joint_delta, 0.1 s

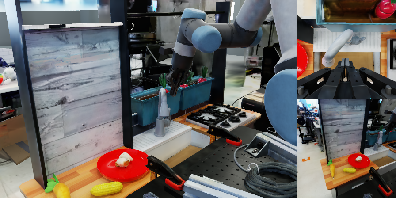R joints -212 -60 111 -154 -82 -31, 606 -179 212, 26 0 -97, 0 -100 0, 1. Camera 4 562 494, 67 -67 -31, -71 -71 0

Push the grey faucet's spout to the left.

R522516495487493516499
